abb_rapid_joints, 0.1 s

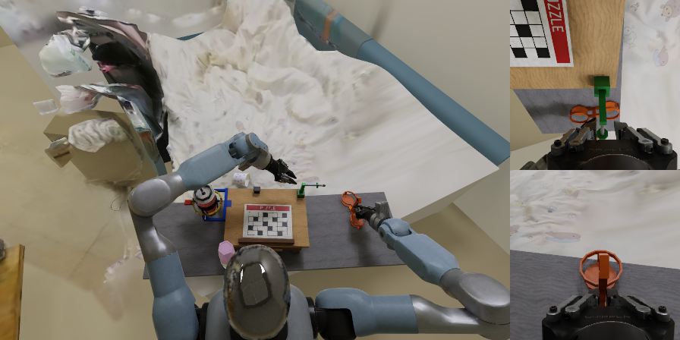R joints -44 -20 -16 113 99 -8 2, 464 -461 130, 70 11 -71, 14 -99 -1, 10. L joints -61 -75 86 -75 92 -27 -47, 508 -177 311, -4 -68 -74, 100 -6 0, 25. Camera -92 0 1296, 56 -2 -83, -5 -100 -2
T_ROB_R: MoveAbsJ [-44.2,-19.8,-16.3,112.8,99.0,-8.5,1.7], vmax, fine, tool0;
T_ROB_R: g_MoveTo 10.0;
T_ROB_L: MoveAbsJ [-60.6,-75.1,85.5,-75.0,92.4,-26.6,-47.5], vmax, fine, tool0;
T_ROB_L: g_MoveTo 25.0;

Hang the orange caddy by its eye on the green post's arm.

T_ROB_R: MoveAbsJ [-43.1,-21.9,-15.5,113.4,100.4,-9.7,0.8], vmax, fine, tool0;
T_ROB_R: g_MoveTo 0.0;
T_ROB_L: MoveAbsJ [-60.6,-75.2,85.4,-74.9,92.4,-26.4,-47.6], vmax, fine, tool0;
T_ROB_L: g_MoveTo 25.3;
